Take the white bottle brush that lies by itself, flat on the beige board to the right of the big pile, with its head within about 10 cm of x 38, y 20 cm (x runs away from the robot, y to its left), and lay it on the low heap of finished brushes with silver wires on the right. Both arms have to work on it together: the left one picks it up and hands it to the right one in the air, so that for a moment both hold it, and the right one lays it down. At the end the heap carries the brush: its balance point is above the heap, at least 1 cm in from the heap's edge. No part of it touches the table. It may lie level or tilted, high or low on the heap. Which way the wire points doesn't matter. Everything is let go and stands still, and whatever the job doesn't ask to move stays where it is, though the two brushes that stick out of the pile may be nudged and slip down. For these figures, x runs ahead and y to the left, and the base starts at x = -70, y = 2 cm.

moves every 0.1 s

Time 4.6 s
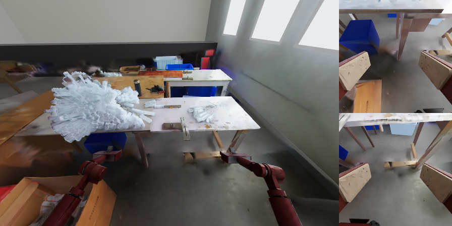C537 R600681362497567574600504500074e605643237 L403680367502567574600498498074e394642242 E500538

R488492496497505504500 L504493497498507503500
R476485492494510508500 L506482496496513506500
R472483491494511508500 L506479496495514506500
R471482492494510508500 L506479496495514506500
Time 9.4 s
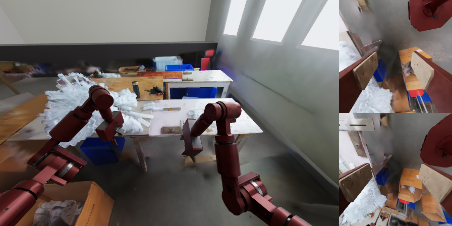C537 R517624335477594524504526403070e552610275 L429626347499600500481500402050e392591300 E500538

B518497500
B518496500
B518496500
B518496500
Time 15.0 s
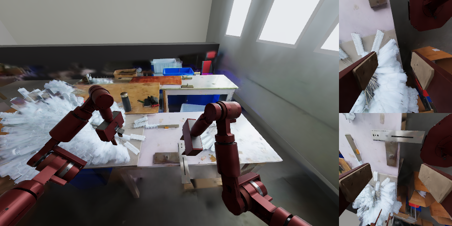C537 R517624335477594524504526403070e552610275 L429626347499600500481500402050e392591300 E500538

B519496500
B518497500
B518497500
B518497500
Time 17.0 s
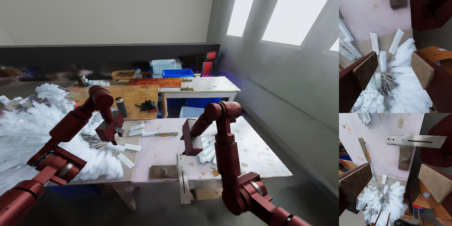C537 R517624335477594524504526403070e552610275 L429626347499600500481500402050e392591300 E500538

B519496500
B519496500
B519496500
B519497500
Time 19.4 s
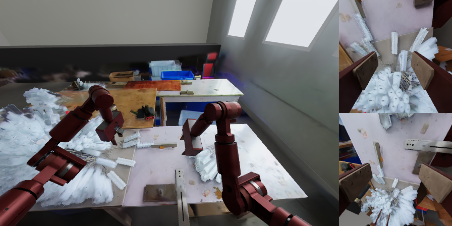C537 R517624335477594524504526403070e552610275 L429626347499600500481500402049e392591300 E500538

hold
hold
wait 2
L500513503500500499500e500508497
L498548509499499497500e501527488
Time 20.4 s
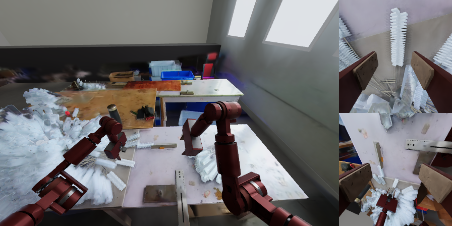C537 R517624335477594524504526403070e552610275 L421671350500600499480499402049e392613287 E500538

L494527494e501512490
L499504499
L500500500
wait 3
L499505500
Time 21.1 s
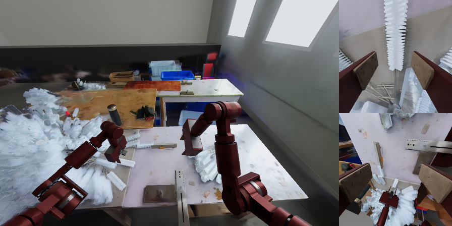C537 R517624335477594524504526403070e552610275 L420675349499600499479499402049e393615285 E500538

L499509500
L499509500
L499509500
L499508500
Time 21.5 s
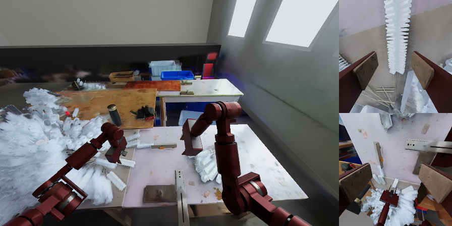C537 R517624335477594524504526403070e552610275 L420678350500600500479500402049e393616285 E500538

L499507500
L499507500
L499506500
L499506500
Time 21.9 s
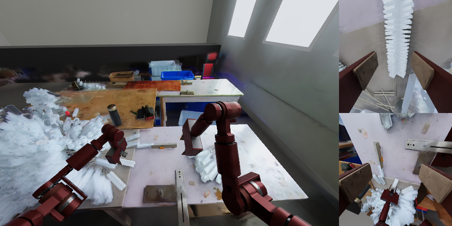C537 R517624335477594524504526403070e552610275 L419681350500600500479500402049e393616284 E500538

L500505500
L499504499
L499504500500500499500
L500504500
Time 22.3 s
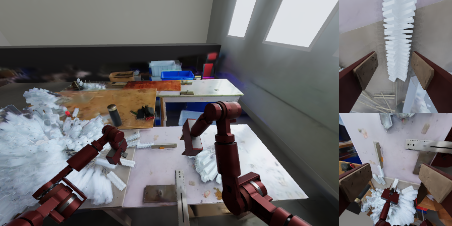C537 R517624335477594524504526403070e552610275 L420682350500600500479500402049e393617284 E500538

L500503500
L499503500
L499504500
L500504500
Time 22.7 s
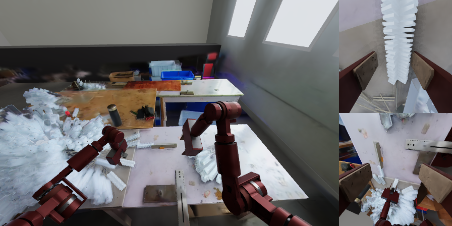C537 R517624335477594524504526403070e552610275 L419684350500600500479500402049e393617284 E500538

L500503499
L499503499
L499503500
L500503500
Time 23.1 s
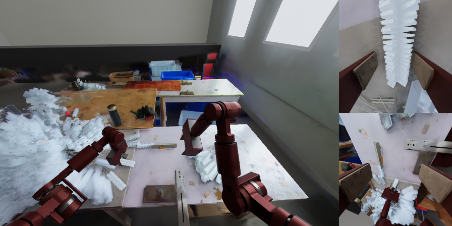C537 R517624335477594524504526403070e552610275 L419685350501600500479500402049e393617283 E500538

L500504500
L500503500
L500501500500500500460
L500500500500500500460
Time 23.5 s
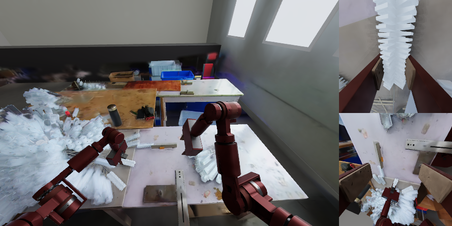C537 R517624335477594524504526403070e552610275 L419686350500600500479500402022e393618283 E500538

L500500500500500500477
L500500500500500500482
L500500500500500500482
L500500500500500500482
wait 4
L509494498502499497490
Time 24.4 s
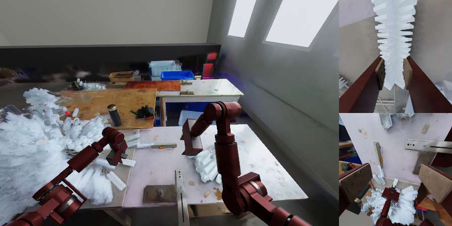C537 R517624335477594524504526403070e552610275 L420685350501600500479501402019e393618283 E500538

L519488496504499495490
L532481494507499492490
L540475492509498489490
L542473491509498488490
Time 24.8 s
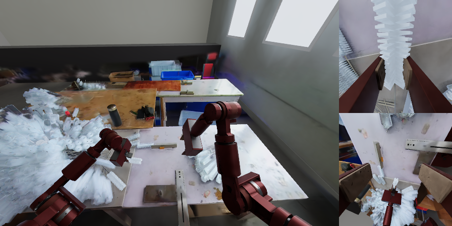C537 R517624335477594524504526403070e552610275 L434676347515598512483514402019e392623277 E500538

L543472492510498488490
L543473492510498488490
L544473491510498488490
L543472491510498488490
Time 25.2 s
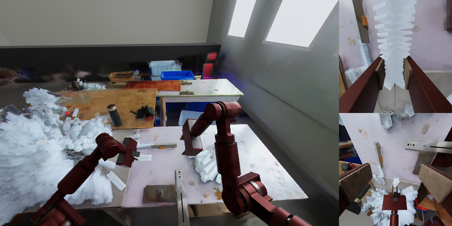C537 R517624335477594524504526403070e552610275 L451665344529592525490529405019e395629271 E500538

L542472491509498488490
L533477493512496494490
L524484495515493500490
L522486495515492502490
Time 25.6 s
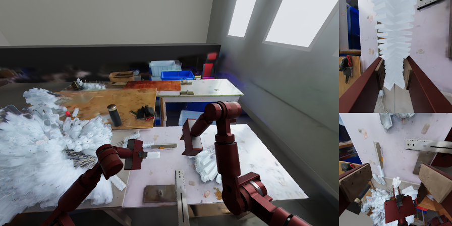C537 R517624335477594524504526403070e552610275 L466654341534581547502550413019e402634262 E500538

L522485495515491502490
L522484495515491502490
L522484494515492503490
L522484494515492503490
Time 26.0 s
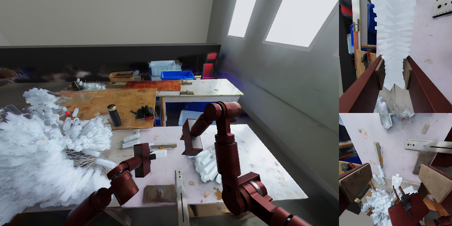C537 R517624335477594524504526403070e552610275 L476646339524568569511569428019e410637255 E500538

L521484496515491502490e514501494
L521484496515492502490e513498499
L521483497516492503490
L527479497511494502490
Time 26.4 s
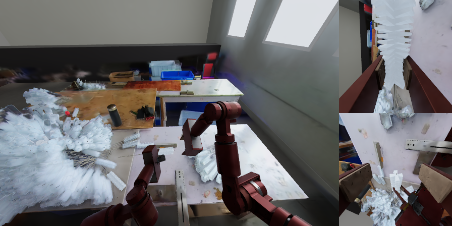C537 R517624335477594524504526403070e552610275 L484640338513553584516582446019e417637253 E500538

L535476496505497501490
L532477498e527483521
L528480499e519482525
L521484501
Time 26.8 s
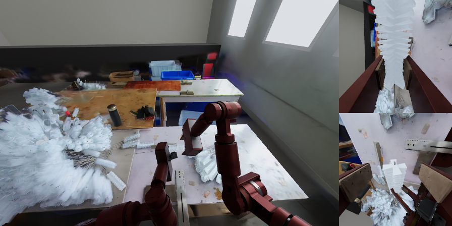C537 R517624335477594524504526403070e552610275 L498630337510549586517585450019e430631259 E500538

L515488500
L507495500e502494510
L502499500e497497508
hold
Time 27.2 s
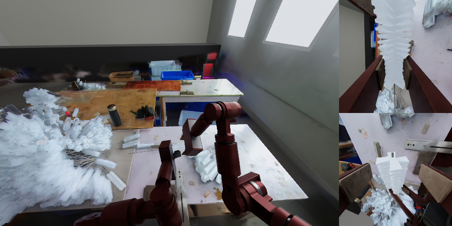C537 R517624335477594524504526403070e552610275 L501628337510549586517585450019e433628262 E500538

hold
hold
R500500500499500500460
R500500500499500500460
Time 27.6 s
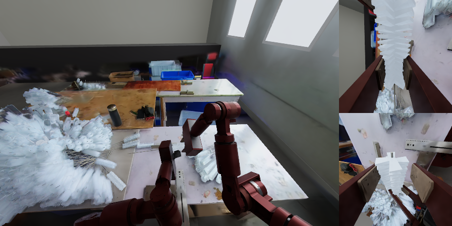C537 R517625335477594524504525403038e552610275 L501628337510549586517585450019e433628262 E500538

R500500500500500500460
R500500500500500500467
R500500499500500500485
R500500500500500500486
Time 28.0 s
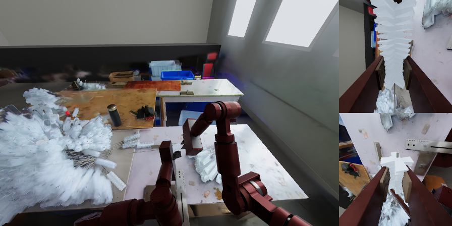C537 R517624335477594524504526403015e552610275 L501629336510549586516585450019e433628262 E500538

R500501500500500500486
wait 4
L500500500500500500530
L500500500500500500530
L500500500500500500514
hold
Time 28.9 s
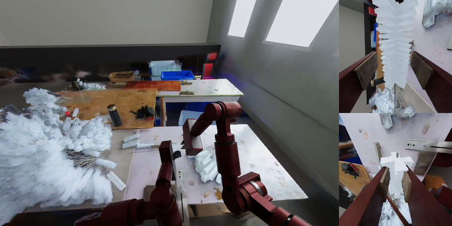C537 R517624335477594524504526403014e552610275 L501628336510549586517585450048e433628262 E500538

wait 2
L499495492
L498490484
L493483480e497497507
L488478477e496495511
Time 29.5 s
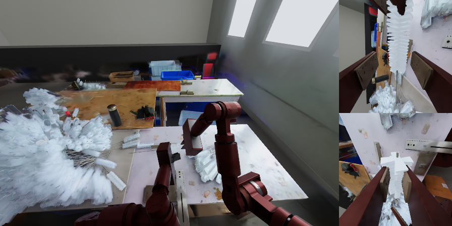C537 R517624335477594524504526403014e552610275 L499622329510549586517585450048e433627263 E500538

L484475483
L483474489
L490486495
L498497499e496497507
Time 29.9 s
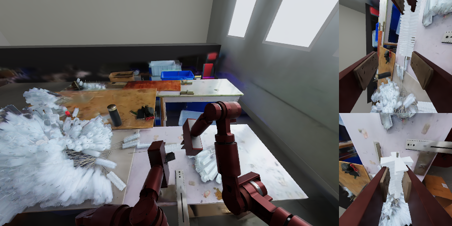C537 R517624335477594524504526403014e552610275 L494614325510549587517585450048e433626265 E500538

Le496497506
hold
hold
hold
R506508503497500501490e505502502
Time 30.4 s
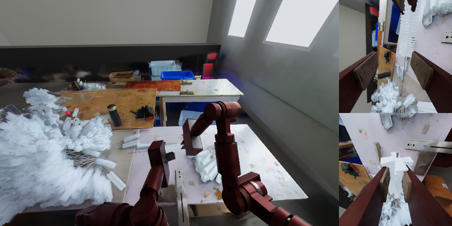C537 R517625335477594524504525403014e554611275 L494614325510549587517585450048e432625267 E500538

R522530511492499505490e518510503
R543555519488500511490e535521503
R562571521486503517490e549529500
R578578517487507520490e558532495
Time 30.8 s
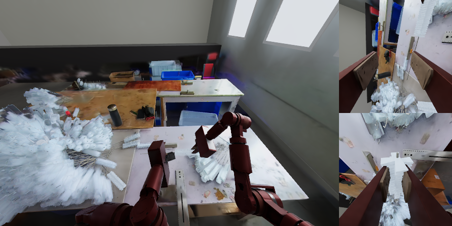C537 R538649342459591508500509400014e569619275 L494614325510549587517585450048e432625267 E500538

R587573512492511520490e562530489
R586561506496513518490e558525485
R573544502499512514490e547518485
R548525500501509507490e530510490
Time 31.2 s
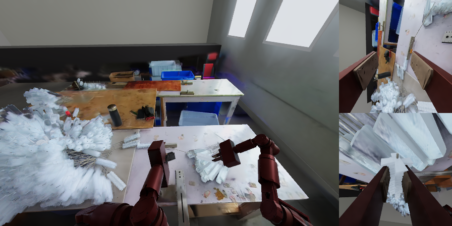C537 R571673344440579512482502402014e590629270 L494614325510549587517585450048e432625267 E500538

R519509500500504502490e511504495
R504502500
hold
hold
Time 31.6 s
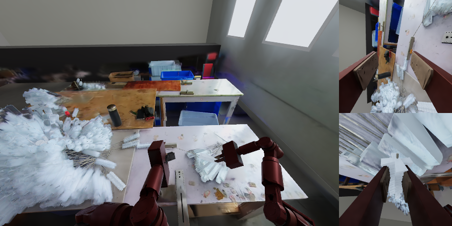C537 R574674344439578514480501402014e593630269 L494614325510549587517585450048e432625267 E500538

hold
R499501500
R500503500
R500503500
R500503500
R500504500
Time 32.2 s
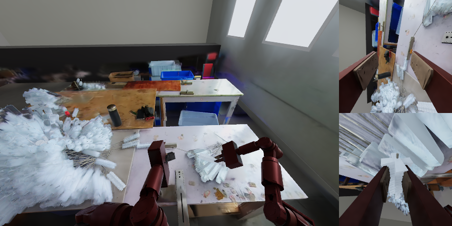C537 R573675344439578514480502402014e593630269 L494614325510549587517585450048e432625267 E500538

R500503500
R500502500
R500503500
R499504500501499501490
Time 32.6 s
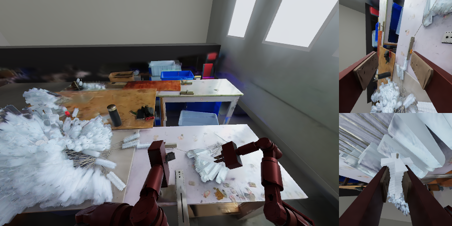C537 R573676344439578514480502402014e593630269 L494614325510549587517585450048e432625267 E500538

R499504500
R500503500
R500502500
R500503500
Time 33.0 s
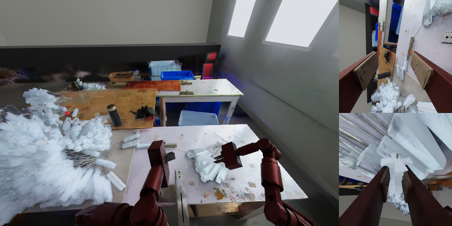C537 R573677344438578514481502402014e593630268 L494614325510549587517585450048e432625267 E500538

R500503500
R500503500
R500504500
R500504500
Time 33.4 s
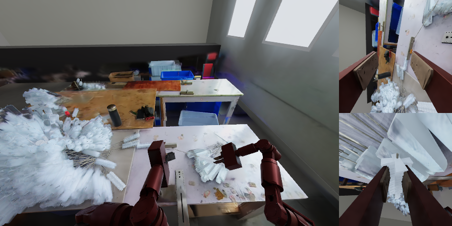C537 R573678344438578514481502402014e593630268 L494614325510549587517585450048e432625267 E500538

R500502500
R500502500
R500503500
R499504500
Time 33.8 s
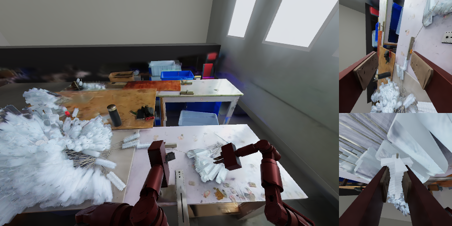C537 R573679344438578514481502402014e593630268 L494614325510549587517585450048e432625267 E500538

R500504500
R500503500
R500500500
R500500500
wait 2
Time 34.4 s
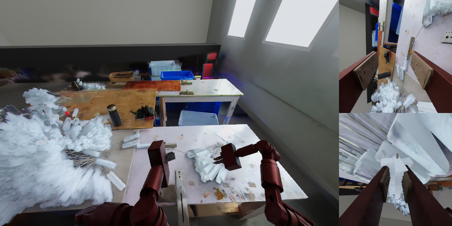C537 R573680345438577514481503402014e593630268 L494614325510549587517585450048e432625267 E500538

R500499500500500500514
hold
R500499500500500500494
R499500500500500500489
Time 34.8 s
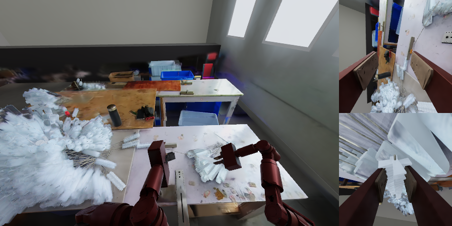C537 R573680345438577514481503402020e593630268 L494614325510549587517585450048e432625267 E500538

R500500500500500500522
R500500500500500500523
hold
hold
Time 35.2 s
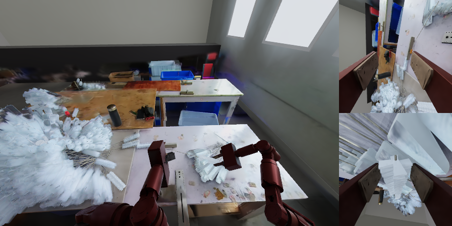C537 R573680345438577514481503402043e594630268 L494614325510549587517585450048e432625267 E500538

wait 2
R505490499
R511481498
R515471497
R517462496
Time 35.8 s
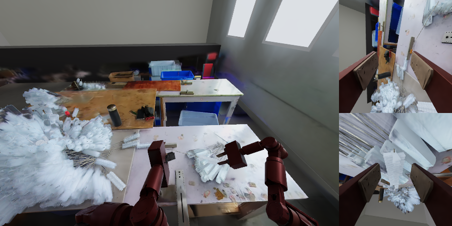C537 R577673343438578513482502402043e595630269 L494614325510549587517585450048e432625267 E500538

R517459497
R516459497
R509478498
R502495500
